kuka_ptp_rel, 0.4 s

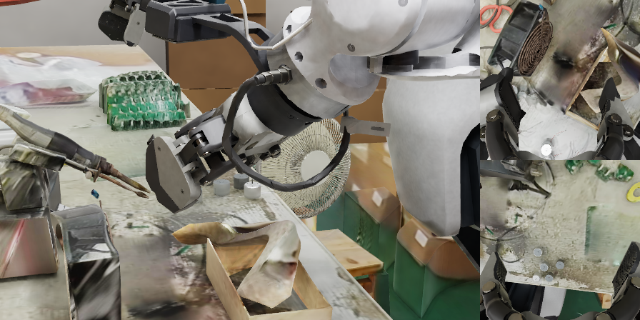R joints -68 -47 66 -126 -51 30 88, 390 -201 218, 43 15 -89, 22 -97 -6, 121. L joints 113 -63 -100 -122 62 -43 -40, 311 217 161, 50 -56 -66, -76 -65 -2, 85. Camera 357 794 357, -13 -94 -30, -99 14 0

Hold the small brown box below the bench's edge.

R: PTP_REL {A1 13.60, A2 6.89, A3 -14.61, A4 2.47, A5 12.31, A6 7.70, A7 0.09}
L: PTP_REL {A1 2.93, A2 9.36, A3 3.57, A4 3.28, A5 5.62, A6 -4.29, A7 12.35}
L: GRIP(85.1)
